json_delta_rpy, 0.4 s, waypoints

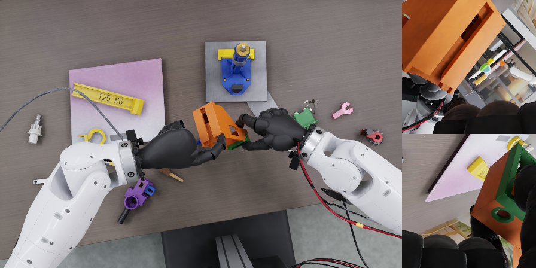R 403 -55 188, -19 94 -28, -97 -13 21, 29, tips 9 -122 196, 12 -165 192, -3 -123 118, 10 -123 107, 23 -120 99. L 410 48 285, 13 -51 -85, 22 -82 53, 74, tips -51 97 200, -42 187 201, -27 122 116, -12 121 111, 6 120 104. Camera 347 50 1167, 8 -1 -100, -16 -99 0

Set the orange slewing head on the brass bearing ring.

{"right": {"position": {"x": -0.6, "y": 0.1, "z": -0.2}, "rotation": {"roll": 0.1, "pitch": -0.2, "yaw": 0.3}, "grip": 0.00, "thumb": {"thumb_x": -0.4, "thumb_y": 0.2, "thumb_z": 0.2}, "index": {"index_x": -0.3, "index_y": -0.5, "index_z": 0.3}, "little": {"little_x": 0.1, "little_y": 0.0, "little_z": 0.1}}, "left": {"position": {"x": 3.6, "y": -17.5, "z": -5.5}, "rotation": {"roll": 0.0, "pitch": -0.1, "yaw": 0.0}, "grip": 0.74, "thumb": {"thumb_x": 4.5, "thumb_y": 3.8, "thumb_z": 0.4}, "index": {"index_x": 2.9, "index_y": -3.3, "index_z": 0.1}}}
